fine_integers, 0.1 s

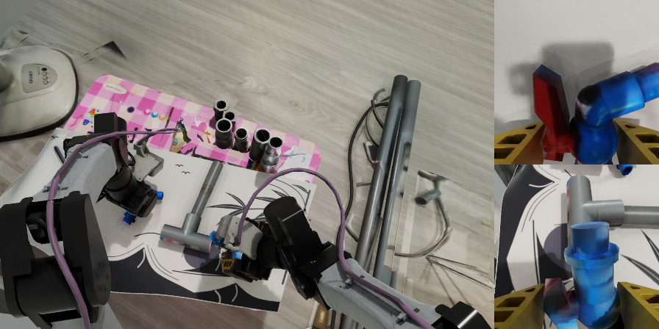R 235 56 64, 18 74 -65, 97 -24 -1, 52. L 336 277 21, -1 0 -100, -43 -90 0, 48. Camera 63 29 828, 42 1 -91, 4 -100 1
23469,5629,6388,-19431,-15168,-8794,5192,33593,27725,2088,-30633,6866,147,4834

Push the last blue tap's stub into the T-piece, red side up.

23473,5631,6395,-19453,-15140,-8791,1130,33416,27692,2809,-30777,6153,115,460
